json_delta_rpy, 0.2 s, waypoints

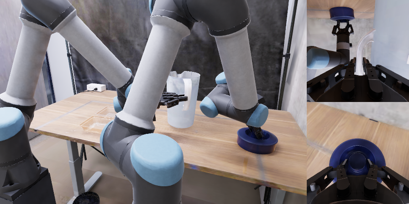R 524 -515 65, 21 -51 -83, -92 -39 0, 47. L 489 -199 194, 40 -91 10, 91 40 7, 17. Camera -367 -376 486, 88 33 -34, 35 -94 0

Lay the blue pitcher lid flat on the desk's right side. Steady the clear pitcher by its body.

{"right": {"position": {"x": 0.1, "y": -0.1, "z": 0.0}, "grip": 0.73}, "left": {"position": {"x": -0.1, "y": 0.0, "z": -0.1}, "grip": 0.00}}
